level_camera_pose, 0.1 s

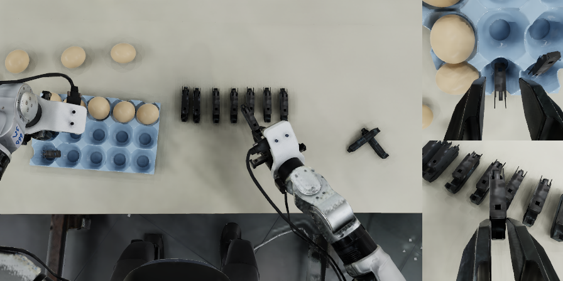R 141 823 157, -39 59 71, 88 2 47, 13. L -252 795 160, 4 100 1, -9 1 -100, 30. Camera 864, 6 98 17, 100 -6 0
R535706289461559571588502547013 L437699290504600501491501400030

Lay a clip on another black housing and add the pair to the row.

R544706292473559577595502532000 L433701290499600502494502400029
